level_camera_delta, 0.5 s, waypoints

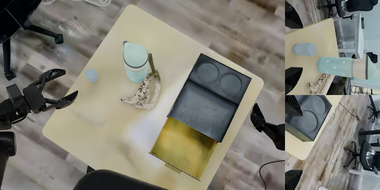R 393 781 124, -4 61 79, 100 0 5, 105. L -250 883 212, 79 32 52, 55 -1 -84, 80. Camera 961, 0 98 19, 100 0 0

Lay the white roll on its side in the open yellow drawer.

L531523515502502498499
